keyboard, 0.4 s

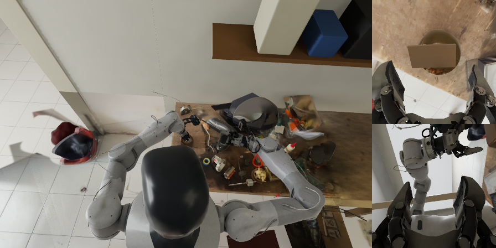R 209 984 533, -92 11 38, 7 99 -11, 66. L 19 1148 617, 30 94 16, 47 0 -88, 102. Camera 1243, 1 85 52, 100 -1 0

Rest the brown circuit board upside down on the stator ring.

L> a9 r56 s4 x1
